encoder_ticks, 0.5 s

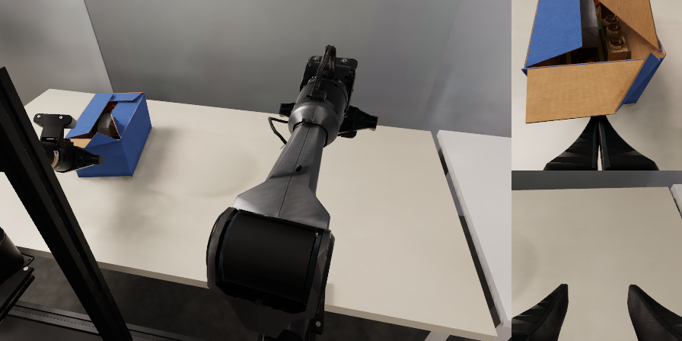R joints -6 55 -52 2 49 -2, 266 -319 269, 70 -7 -71, -10 -100 1, 54. L joints -37 63 -19 70 38 -103, 248 234 113, 75 9 -65, 12 -99 0, 0. Camera -316 -294 630, 75 15 -64, 20 -98 1
1983,2678,1453,2071,2606,2028,54,1625,2769,1832,2839,2479,871,0

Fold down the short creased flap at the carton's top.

1983,2678,1453,2071,2606,2028,54,1788,2763,1653,2615,2438,1260,0
